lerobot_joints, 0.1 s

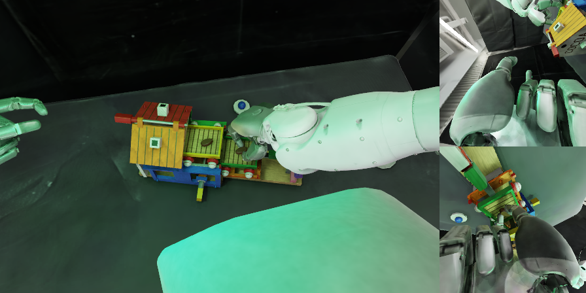R joints 113 -21 -54 97 -57 -12 -25, 458 -45 95, -6 10 -99, -99 -11 5, 13, tips -43 -84 195, -41 -104 195, -25 -78 97, -5 -81 92, 14 -86 82. L joints 34 -71 59 81 -26 39 -7, 479 313 312, -2 -99 -13, 83 6 -56, 39, tips -49 71 197, -48 119 197, -27 76 99, -5 78 94, 13 84 84. Camera 159 60 799, 41 -7 -91, -17 -98 0
{"right_j1.pos": 113.4, "right_j2.pos": -21.2, "right_j3.pos": -53.8, "right_j4.pos": 96.8, "right_j5.pos": -57.0, "right_j6.pos": -12.2, "right_j7.pos": -24.7, "right_grip.pos": 14, "right_thumb_x.pos": -42.5, "right_thumb_y.pos": -83.5, "right_thumb_z.pos": 195.3, "right_index_x.pos": -41.5, "right_index_y.pos": -103.9, "right_index_z.pos": 195.1, "right_middle_x.pos": -25.2, "right_middle_y.pos": -78.0, "right_middle_z.pos": 96.9, "right_ring_x.pos": -4.7, "right_ring_y.pos": -80.9, "right_ring_z.pos": 91.5, "right_little_x.pos": 13.6, "right_little_y.pos": -86.3, "right_little_z.pos": 81.7, "left_j1.pos": 33.9, "left_j2.pos": -71.2, "left_j3.pos": 58.9, "left_j4.pos": 80.6, "left_j5.pos": -25.8, "left_j6.pos": 38.6, "left_j7.pos": -6.9, "left_grip.pos": 41, "left_thumb_x.pos": -49.3, "left_thumb_y.pos": 70.8, "left_thumb_z.pos": 196.9, "left_index_x.pos": -48.2, "left_index_y.pos": 118.6, "left_index_z.pos": 197.2, "left_middle_x.pos": -26.5, "left_middle_y.pos": 76.1, "left_middle_z.pos": 98.6, "left_ring_x.pos": -5.5, "left_ring_y.pos": 78.4, "left_ring_z.pos": 94.0, "left_little_x.pos": 12.8, "left_little_y.pos": 84.2, "left_little_z.pos": 83.9}

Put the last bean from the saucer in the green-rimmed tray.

{"right_j1.pos": 112.9, "right_j2.pos": -21.1, "right_j3.pos": -53.9, "right_j4.pos": 96.3, "right_j5.pos": -57.2, "right_j6.pos": -12.5, "right_j7.pos": -24.6, "right_grip.pos": 0, "right_thumb_x.pos": -42.6, "right_thumb_y.pos": -83.3, "right_thumb_z.pos": 195.4, "right_index_x.pos": -41.4, "right_index_y.pos": -103.9, "right_index_z.pos": 195.1, "right_middle_x.pos": -25.2, "right_middle_y.pos": -78.1, "right_middle_z.pos": 96.8, "right_ring_x.pos": -4.7, "right_ring_y.pos": -80.9, "right_ring_z.pos": 91.5, "right_little_x.pos": 13.6, "right_little_y.pos": -86.3, "right_little_z.pos": 81.7, "left_j1.pos": 33.9, "left_j2.pos": -71.2, "left_j3.pos": 58.9, "left_j4.pos": 80.6, "left_j5.pos": -25.8, "left_j6.pos": 38.6, "left_j7.pos": -6.9, "left_grip.pos": 42, "left_thumb_x.pos": -48.9, "left_thumb_y.pos": 71.7, "left_thumb_z.pos": 196.7, "left_index_x.pos": -48.0, "left_index_y.pos": 117.9, "left_index_z.pos": 197.1, "left_middle_x.pos": -26.5, "left_middle_y.pos": 76.1, "left_middle_z.pos": 98.5, "left_ring_x.pos": -5.5, "left_ring_y.pos": 78.4, "left_ring_z.pos": 94.0, "left_little_x.pos": 12.8, "left_little_y.pos": 84.3, "left_little_z.pos": 83.8}
